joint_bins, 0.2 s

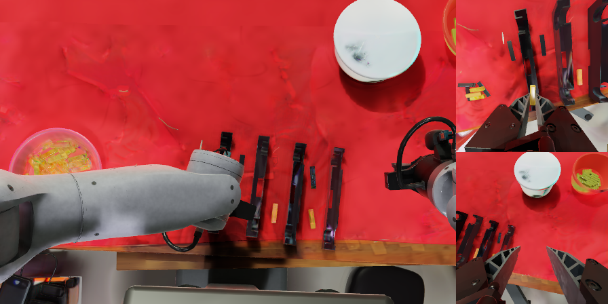R joints -93 -24 37 -105 78 22 -29, 261 -283 163, 33 5 -94, 15 -99 0, 43. L joints 63 -68 4 -77 -104 24 53, 188 42 57, 1 0 -100, -27 -96 0, 8. Camera 98 14 1086, 19 1 -98, 4 -100 0

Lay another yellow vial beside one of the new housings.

128 128 128 128 128 128 128 137 137 101 120 165 125 112 125 7
